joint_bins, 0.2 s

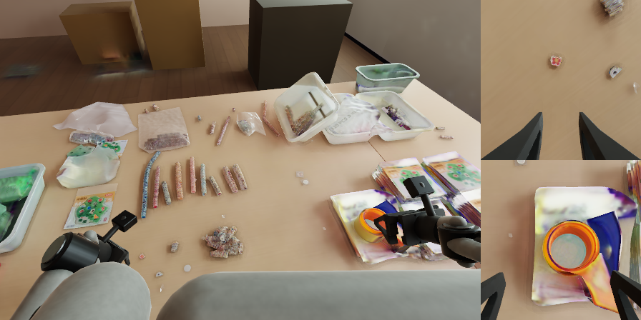R joints 49 44 47 -150 42 59 -15, 365 -331 174, 64 10 -76, 18 -98 1, 89. L joints 45 48 33 -140 -12 62 -63, 305 366 79, 20 -14 -97, -49 -87 2, 32. Torso joints 704. Base. Camera 61 60 706, 70 -1 -72, -1 -100 0

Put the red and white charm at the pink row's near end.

128 128 128 128 128 128 128 253 110 139 106 133 121 141 133 92 128 128 128 128
